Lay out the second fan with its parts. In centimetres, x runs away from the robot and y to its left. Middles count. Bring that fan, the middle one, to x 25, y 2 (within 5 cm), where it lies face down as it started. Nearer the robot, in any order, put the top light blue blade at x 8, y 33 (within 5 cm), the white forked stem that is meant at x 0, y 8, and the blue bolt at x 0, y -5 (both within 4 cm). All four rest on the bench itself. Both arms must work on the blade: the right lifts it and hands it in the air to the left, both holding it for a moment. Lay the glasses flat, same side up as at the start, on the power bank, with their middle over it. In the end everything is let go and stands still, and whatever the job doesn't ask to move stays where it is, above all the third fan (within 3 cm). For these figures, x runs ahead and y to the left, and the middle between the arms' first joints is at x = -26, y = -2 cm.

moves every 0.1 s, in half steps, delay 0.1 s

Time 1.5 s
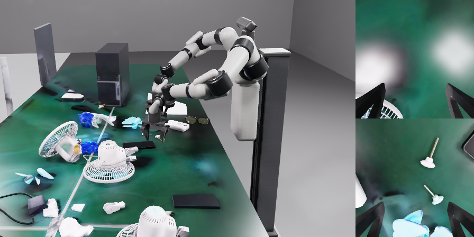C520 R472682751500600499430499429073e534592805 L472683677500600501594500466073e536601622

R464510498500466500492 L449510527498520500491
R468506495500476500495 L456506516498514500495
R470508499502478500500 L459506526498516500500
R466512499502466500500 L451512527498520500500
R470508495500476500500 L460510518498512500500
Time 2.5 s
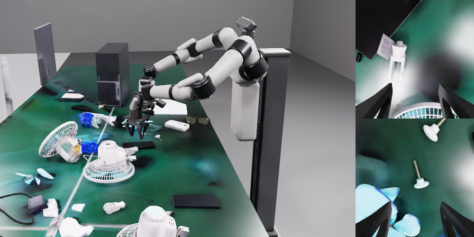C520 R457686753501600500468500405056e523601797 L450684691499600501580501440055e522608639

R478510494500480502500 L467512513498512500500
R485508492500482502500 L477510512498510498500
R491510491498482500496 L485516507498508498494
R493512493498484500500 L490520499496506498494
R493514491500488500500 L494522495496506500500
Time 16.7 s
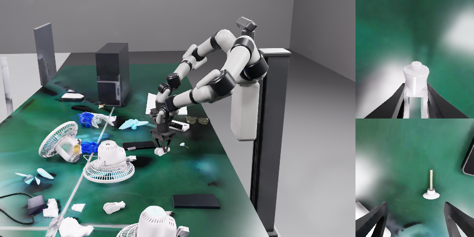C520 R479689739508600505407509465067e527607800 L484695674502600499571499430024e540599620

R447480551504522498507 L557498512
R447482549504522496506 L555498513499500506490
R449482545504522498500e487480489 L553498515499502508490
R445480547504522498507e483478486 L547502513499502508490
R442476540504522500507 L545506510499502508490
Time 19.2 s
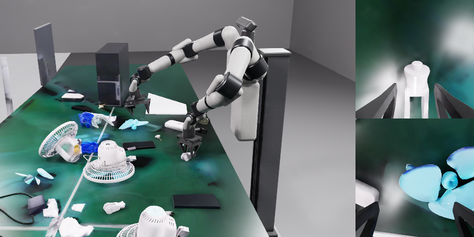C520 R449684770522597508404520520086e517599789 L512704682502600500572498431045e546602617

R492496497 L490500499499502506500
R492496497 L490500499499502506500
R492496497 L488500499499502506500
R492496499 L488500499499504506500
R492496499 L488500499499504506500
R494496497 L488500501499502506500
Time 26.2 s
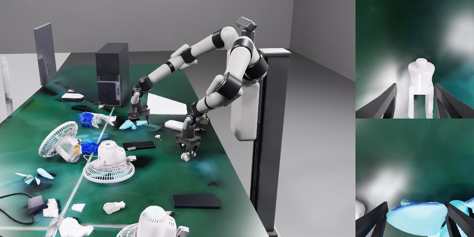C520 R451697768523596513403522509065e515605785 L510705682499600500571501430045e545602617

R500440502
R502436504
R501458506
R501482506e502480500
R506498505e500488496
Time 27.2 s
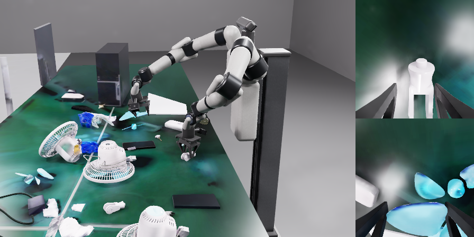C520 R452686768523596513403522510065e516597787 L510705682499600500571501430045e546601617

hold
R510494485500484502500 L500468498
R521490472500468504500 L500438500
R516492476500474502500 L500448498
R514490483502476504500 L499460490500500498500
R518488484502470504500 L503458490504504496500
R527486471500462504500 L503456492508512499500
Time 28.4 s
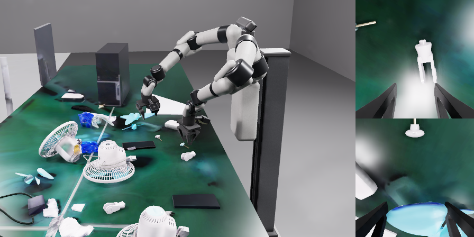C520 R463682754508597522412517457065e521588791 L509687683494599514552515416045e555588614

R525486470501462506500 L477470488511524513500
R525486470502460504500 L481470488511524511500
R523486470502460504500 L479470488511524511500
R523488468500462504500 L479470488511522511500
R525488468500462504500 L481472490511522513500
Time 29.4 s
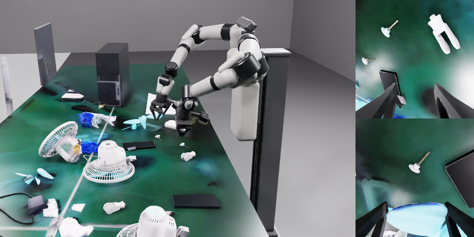C520 R476676736487598518459511410065e526580792 L501674681489590541505542409044e559582613

R527488469498462504500 L483472492511524511500
R527488467498460504500 L484472494513524511500
R527488469498460502500 L484472494513524511500
R525488466496462502500 L484474494513526511500
R525488466496462504500 L488476497513526511500
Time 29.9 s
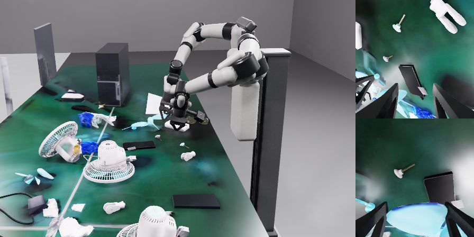C520 R482674727480598509491507401065e527578792 L497666679490584553480551416041e559581613

R527490467498460504500 L488476499513526509500
R518494480500476502500 L494486501508514505500
R514494481500480502500 L492488499506512505500
R516494479498476502500 L494486499508514505500
R520492476498474502500 L492486499507516507500
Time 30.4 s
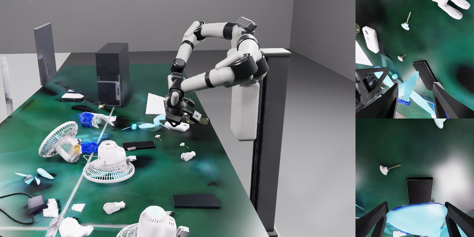C520 R487672721477597501516505401065e527576791 L495661679495579561463555426041e557583612

R514496485500484502500 L494492501506508505500
R509498489500488502500 L498496502504508502500e499522492
R509498489500486500500 L496494500506508503500e499526490
R511496487500486500500 L500494500506508503500
R509496489500488502500 L507502495504506498500
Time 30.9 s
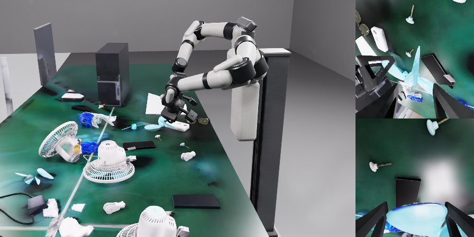C520 R490671717476597497529504404066e527575790 L492658679497576565453557432041e555586611

R507496491498490502500 L502496498502506500500
R509498491498490500500 L498494500504504502500
R509498491500490500500 L502496498504506502500
R507498491500492502500 L506504497
R505498492 L512512497
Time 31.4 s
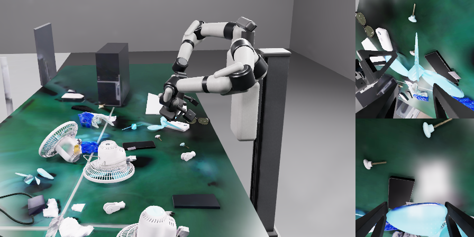C520 R492670715476597494536503407066e527575790 L491656679498574567448557436041e556592609

L510508499
hold
hold
hold
hold
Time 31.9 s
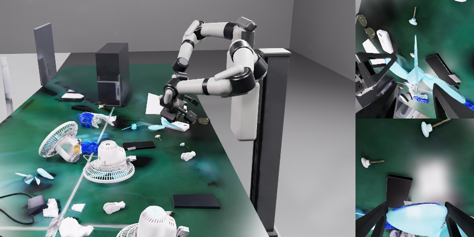C520 R492670715476597494538503407066e526575790 L492657679500574568449558437041e556594609

hold
hold
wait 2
L498518516
L499534530502498498500
L499530528
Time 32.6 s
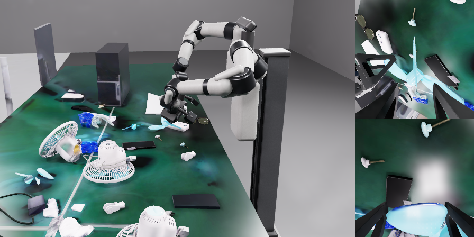C520 R492670715476597494538503407066e526575790 L493658680500574567449558436041e556595609

L499526526e492542501
L496522524e492544499
L503522528
L509520527505500494500
L502514522
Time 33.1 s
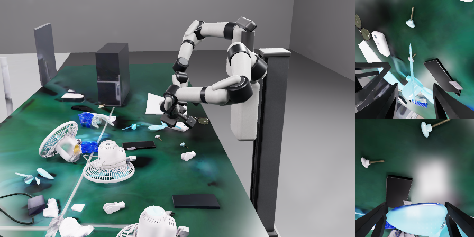C520 R492670715476597494538503407066e526575790 L492665685499574567449558436041e554603609

L500512520
L501508514
L497504512e500528500
L497506512e500532500
L504508519
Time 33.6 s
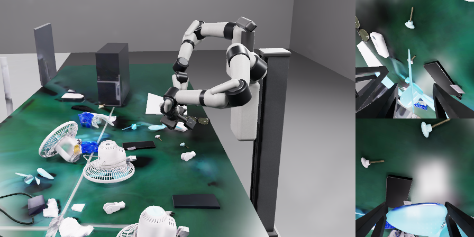C520 R492670715476597494538503407066e526575790 L492668687498574567449557435041e553606610

L510508521
L504504519
L503502514
L503500510502500498460e500518502
L501498508502500498460e502516500
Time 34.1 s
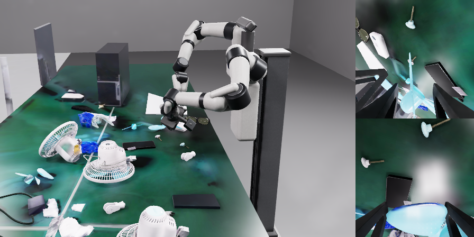C520 R492670715476597494538503407066e526575790 L492670689499574567450558436034e553610610

L501496508504500498473
L499496506502498498493
L502500504
L502498504
L500498504
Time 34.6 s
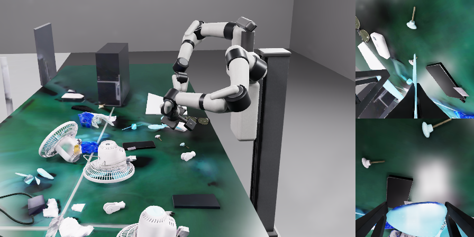C520 R492670715475597494538504407066e526575790 L492669689499574568449558436002e553612610

L500498504
L500498504
L500498504
L500498504
L500498504
L500498504
R500498500500498500525
R500498500500498500525
R498500502500500500517
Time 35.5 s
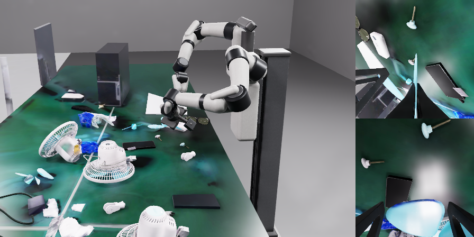C520 R492670715476597493539503408081e527575790 L492669689499574568450558436001e553612610

R496502504
R498504504 L502498502
R495502506
R495504506
R503474508
R511446509
R505450509
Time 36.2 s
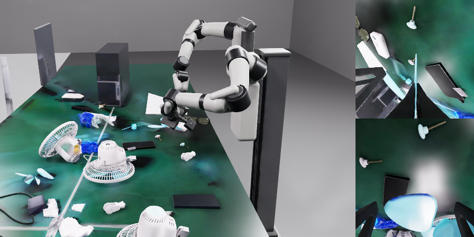C520 R494667713477597492540502408089e528574790 L492669689499574568450558436001e553611610

R495476534 L504504482502484500499
R497492554 L503512466500468500499e549474477
R503502569502508498500 L507522444496460498500e561458474
R505508569502512498500 L507524444496458498500
R515518570503512494500 L509520449496458500500
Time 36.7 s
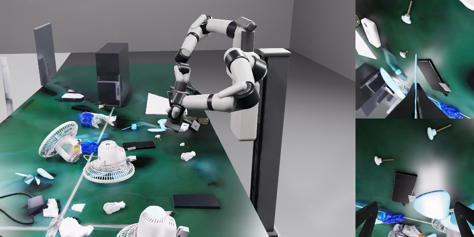C520 R495661722476597493538503408089e536569795 L493671684485572568464560428001e561606607

R515520568503512494500 L511522451496460498500
R515522568503514494500 L511520451498460498500
R518522566501514494500 L509518451498460500500
R519522568500514496495 L511518453496460500500
R519524568501514494495 L508518455496458498500
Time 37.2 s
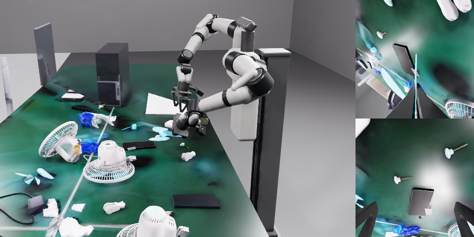C520 R500665736480598495530501405089e546568801 L494675673462572558492560420001e571594605

R521524568503512494495 L508516457498460498500
R517522568503512494500 L508516457498460498500
R521524570503514494500 L509518451498460500500
R519524568501514494500 L511518447498460500500
R521524570503514494500 L512520443498460498500
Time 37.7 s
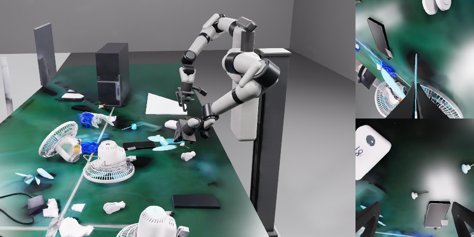C520 R505669750484599496522500403083e556568805 L495679663444572541521560423001e576587606

R519524572503516494500 L512520443498460498500
R521526570501514494495 L510520443498460498500
R521526572503514494495 L511520445498460498500
R525526573503514492500 L509518449498460498500
R525526569503514492500 L511518453498460498500
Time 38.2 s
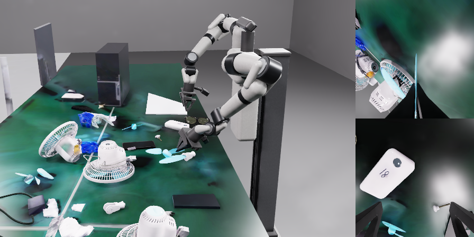C520 R510674764488599498513499401078e564568807 L497684648434573518547559435001e577585606

R525526571503514492500 L508516459500460500500
R527526571501514492500 L508516463500460500500
R525526571501514494500 L507518471502460500500
R527528571503514492500 L507516475502460498500e489524507
R529526569503514492495 L507522475502468498500e485522507
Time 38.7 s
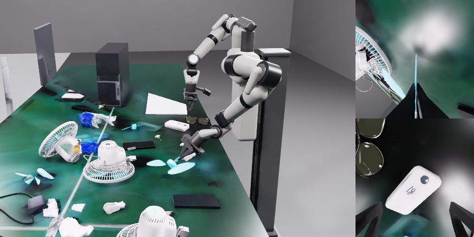C520 R514679779493600498503498400078e569569808 L500689637433574493568558456001e577589606

R527526569503514492495 L487510471498476504500
R521518548503510494500 L460482478495488514500
R518518538503508494500 L482510496499498506500
R519518536500508496500 L496530496
R520520538503508494500 L501536494
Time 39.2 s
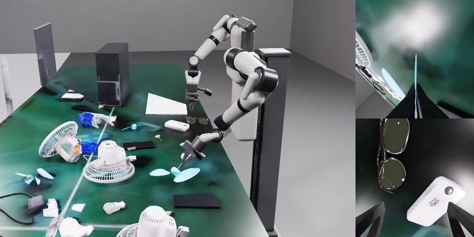C520 R518683789496600499496499400073e571569808 L500694632435574482575558467001e575594606

R518518540502508496500 L498528500
R512512523 L494512501
R510516519502504496500 L494508501
R510518517502506496500 L494506501
R508520519502506496500 L496506504e487504505
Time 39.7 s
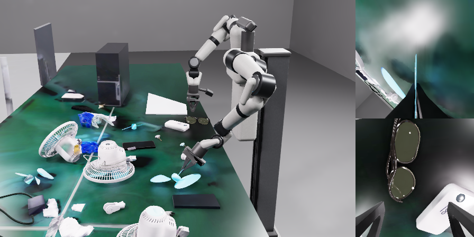C520 R520685794499600499493499400073e570570809 L501699631435574482575557467001e573598606

R507518513 L496504504e487502505
R507516511 L490498503
R507516513502504498500 L482494498499500506500
R507516515 L488500499
R507516513502504498500 L490500499
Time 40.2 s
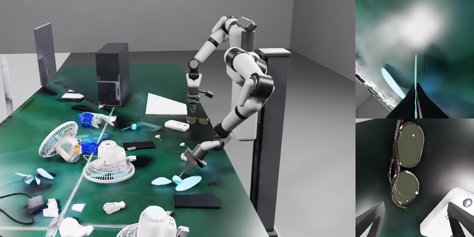C520 R521688795500600499491499400073e568571809 L501702631436575483576557468001e572599607

R507510511 L492498501500502504528
R507508509 L494496499500502504528
R505506509 L496498500500500504521
R507506509 L496498500
R507506509 L496498500
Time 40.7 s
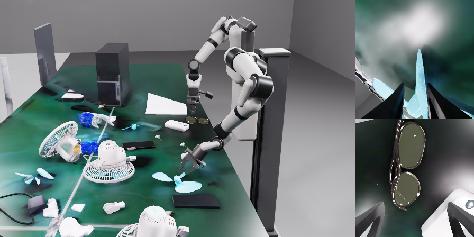C520 R521689795500600499491499400073e568571809 L501702631435574483575558467027e571600607

R507506511 L494496501
R505506511 L494496501
R505506509 L494496501
R505506509 L494496501
R505506509 L494496499
R505506509 L496498500
R505506509 L496498500
R505504507
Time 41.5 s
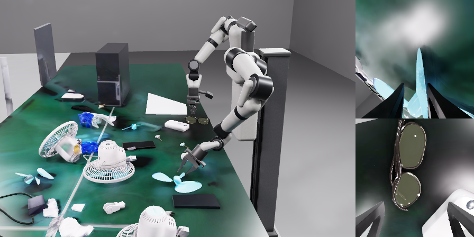C520 R521689796500600500490500400073e568571809 L500702631435574483574558468027e571600607

R504502504
hold
hold
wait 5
L517470508
L537442514
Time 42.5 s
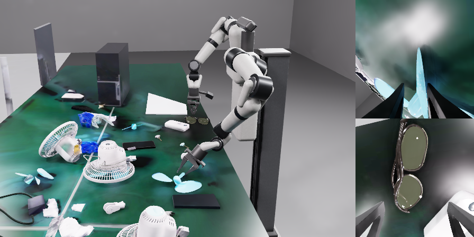C520 R521690796501600500490500401073e567571809 L500701632434573483574559468027e571599607

L504434517495514491508
L451438503487528487508
L415438504485532490512
L419450506487528491508
L441468504489524491505
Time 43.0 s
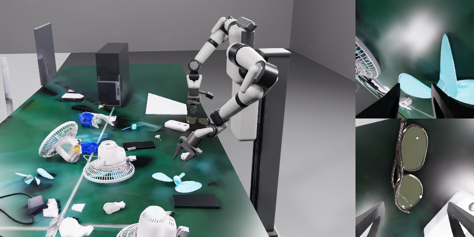C520 R521690796501600500490500401073e567571809 L496689635441580489575550456039e574589608

L439468508489524491509
L435466510489526489509
L437466508489524491505
L441468508491522489508
L441472510489524485508
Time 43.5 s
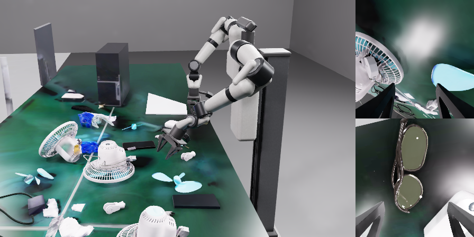C520 R521690796501600500490500401073e567571809 L480682637446584494568539438050e570587608

L445474511491520487505e463496508
L443468512493520489509e459496512
L443470512491522485508
L443470510491520487505
L443468512493520487509
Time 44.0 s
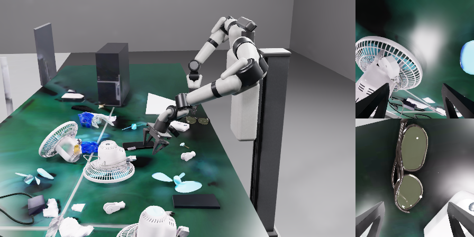C520 R521690796501600500490500401073e567571809 L466675638455589497559527424063e560587610

L444474515491522485509
L447476511491520487505
L444472517491522487508
L443472512491522485508
L444472513493520487505
